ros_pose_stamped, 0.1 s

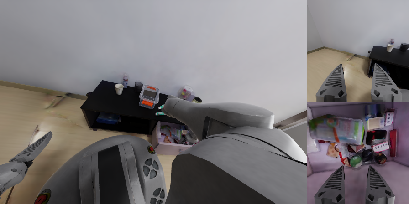R 90 -612 138, -9 -1 -100, -55 -83 6, 92. L 327 259 433, 92 1 -39, 1 -100 0, 119. Base. Head -31 47. Camera 45 -6 873, 56 -50 -66, -43 -86 28
right_pose: {position: {x: 0.0900, y: -0.6119, z: 0.1381}, orientation: {x: 0.956, y: -0.291, z: -0.039, w: 0.019}}
right_gripper: {position: 0.0925}
left_pose: {position: {x: 0.3273, y: 0.2591, z: 0.4333}, orientation: {x: -0.833, y: -0.002, z: -0.553, w: 0.003}}
left_gripper: {position: 0.1188}
base: {forward: 0.0000, left: 0.0000, turn_left: 0.000}
head: {pan: -0.549, tilt: 0.828}

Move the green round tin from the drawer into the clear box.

right_pose: {position: {x: 0.0937, y: -0.6129, z: 0.1132}, orientation: {x: 0.957, y: -0.287, z: -0.036, w: 0.017}}
right_gripper: {position: 0.0935}
left_pose: {position: {x: 0.3273, y: 0.2591, z: 0.4335}, orientation: {x: -0.833, y: -0.002, z: -0.553, w: 0.003}}
base: {forward: 0.0000, left: -0.0001, turn_left: 0.000}
head: {pan: -0.547, tilt: 0.826}
